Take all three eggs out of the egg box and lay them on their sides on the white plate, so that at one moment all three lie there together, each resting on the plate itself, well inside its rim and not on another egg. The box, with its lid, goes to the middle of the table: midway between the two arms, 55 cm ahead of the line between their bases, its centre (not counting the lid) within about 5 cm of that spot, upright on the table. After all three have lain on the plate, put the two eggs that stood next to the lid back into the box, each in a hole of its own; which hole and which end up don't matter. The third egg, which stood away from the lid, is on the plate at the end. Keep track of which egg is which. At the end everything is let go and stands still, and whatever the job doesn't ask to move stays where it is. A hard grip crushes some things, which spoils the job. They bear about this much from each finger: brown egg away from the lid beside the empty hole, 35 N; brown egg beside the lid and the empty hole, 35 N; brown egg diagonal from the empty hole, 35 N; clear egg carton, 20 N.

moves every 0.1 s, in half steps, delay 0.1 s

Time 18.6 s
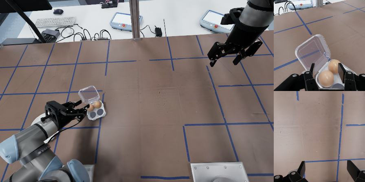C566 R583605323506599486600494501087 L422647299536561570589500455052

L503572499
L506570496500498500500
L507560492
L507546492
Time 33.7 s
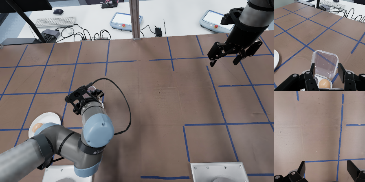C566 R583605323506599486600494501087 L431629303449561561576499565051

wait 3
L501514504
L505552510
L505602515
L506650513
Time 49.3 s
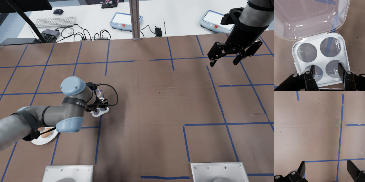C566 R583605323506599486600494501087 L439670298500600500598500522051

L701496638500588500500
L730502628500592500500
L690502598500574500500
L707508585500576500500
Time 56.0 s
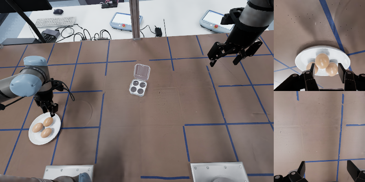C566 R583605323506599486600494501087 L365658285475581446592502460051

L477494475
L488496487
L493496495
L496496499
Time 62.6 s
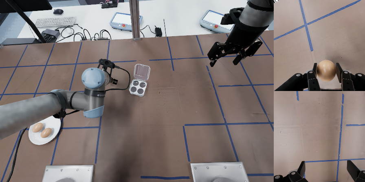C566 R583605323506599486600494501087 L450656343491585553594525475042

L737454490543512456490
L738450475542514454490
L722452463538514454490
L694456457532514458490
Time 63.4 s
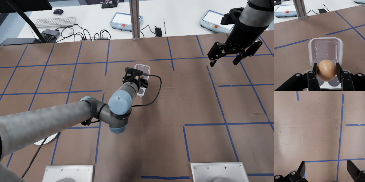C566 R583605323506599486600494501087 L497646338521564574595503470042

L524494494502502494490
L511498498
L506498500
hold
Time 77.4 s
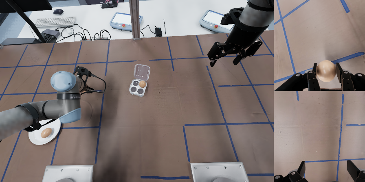C566 R583605323506599486600494501087 L413660331479589540589534470042

L716478537546506466490
L726472522544508461490
L726468503541510457490
L738464488540512453490
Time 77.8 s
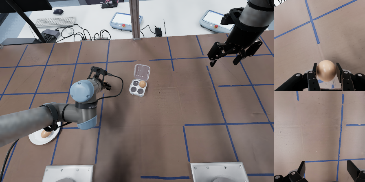C566 R583605323506599486600494501087 L442657337493581559593526475042

L737460473537514450490
L722460461532516452490
L693464455526514456490
L657470454520512463490
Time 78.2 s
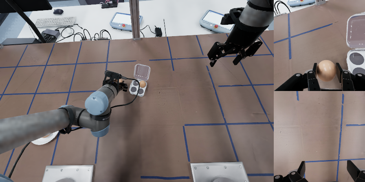C566 R583605323506599486600494501087 L469652335512570571596511473042

L615478463514510473490
L573486473509506482490
L544494484506504489490
L522498491502502494490
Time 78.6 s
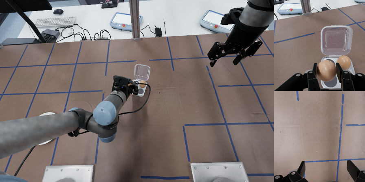C566 R583605323506599486600494501087 L484649330523562575595501470042

L512500496
L508500496
L505502498
L504502499
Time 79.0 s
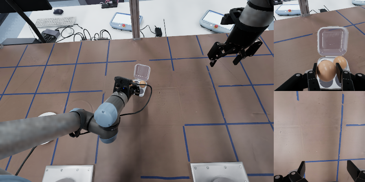C566 R583605323506599486600494501087 L486648330524561575595500469042

hold
hold
hold
hold
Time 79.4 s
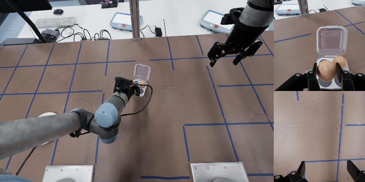C566 R583605323506599486600494501087 L487649329525562575595500469042

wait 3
L498526499
L499574497
L498598495
L498586495
L498562495
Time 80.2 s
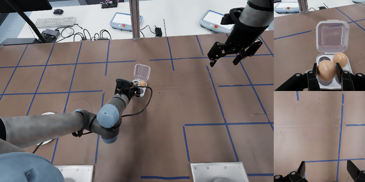C566 R583605323506599486600494501087 L487655329525562575595500469042

L499534497
L499516497
L500508500
hold
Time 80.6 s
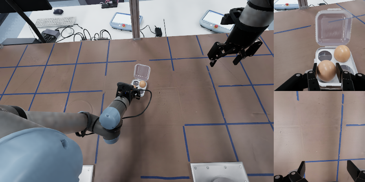C566 R583605323506599486600494501087 L487661329525562575595500469042

hold
hold
L500498500500500500540
L500498500500500500540
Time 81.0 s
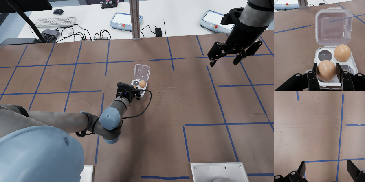C566 R583605323506599486600494501087 L487662329525562575595500469042

L500498500500500500540
L500498500500500500540
L500498500500500500537
L500498500500500500523
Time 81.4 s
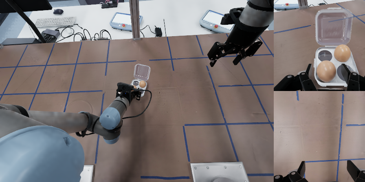C566 R583605323506599486600494501087 L487662329525562575595500469072

L500498500500500500508
L500498500500500500505
hold
hold
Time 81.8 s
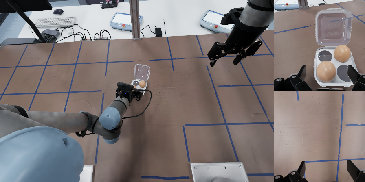C566 R583605323506599486600494501087 L487661329525562575595500469087

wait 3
L501498503497500501500
L502494505492500504500
L503488510488500504500
L506478513483500507500
L506472513478502507500
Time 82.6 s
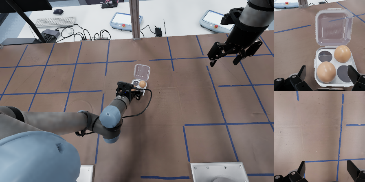C566 R583605323506599486600494501087 L487661329524564573595500469087

L505462510473502509500
L502454505471502509500
L500446500469500510500
L496438492466500511500
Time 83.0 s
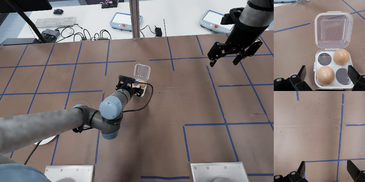C566 R583605323506599486600494501087 L487657331522572566595500468087

L493432483466500511500
L491426473466500511500
L487424466466500511500
L485424459469500510500
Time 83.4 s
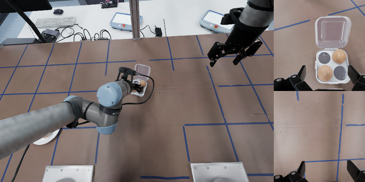C566 R583605323506599486600494501087 L487649329518581555595500468087

L484428456471500509500
L484436456476500508500
L486446461481500506500
L489458471485500505500
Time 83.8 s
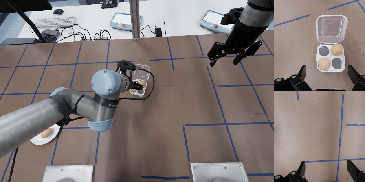C566 R583605323506599486600494501087 L485641324515588545595500468087

L492472480490500503500
L495484490
L498490495
L500496500
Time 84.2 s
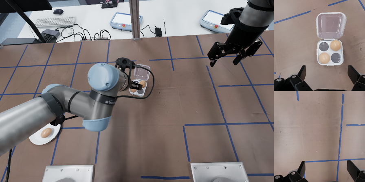C566 R583605323506599486600494501087 L484637321513591540595500468087

L500496500
hold
hold
hold
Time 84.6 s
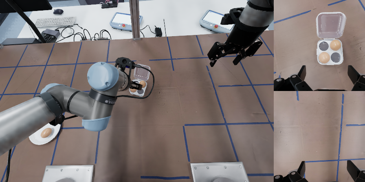C566 R583605323506599486600494501087 L484637321513591540595500468087

hold
hold
hold
hold
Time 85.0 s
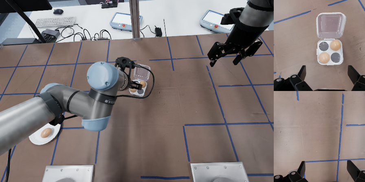C566 R583605323506599486600494501087 L484636321513591540595500468087

hold
hold
hold
hold
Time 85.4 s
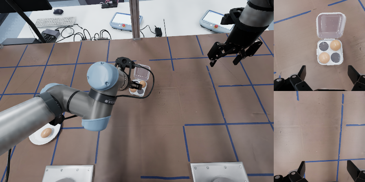C566 R583605323506599486600494501087 L484636321513591540595500468087

hold
hold
hold
hold
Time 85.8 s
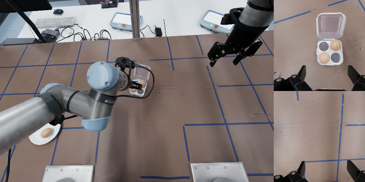C566 R583605323506599486600494501087 L484636321513591540595500468087

done
